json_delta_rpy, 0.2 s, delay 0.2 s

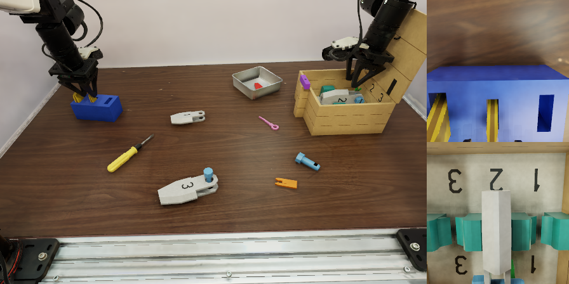R 414 -350 102, 0 21 -98, 100 0 0, 33. L 424 356 85, 19 -4 -98, -22 -98 0, 27. Camera -215 10 454, 75 1 -66, -1 -100 -3

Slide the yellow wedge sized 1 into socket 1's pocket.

{"left": {"position": {"x": -0.7, "y": 0.2, "z": -0.4}, "rotation": {"roll": 0.1, "pitch": 0.2, "yaw": 0.2}, "grip": 0.29}}
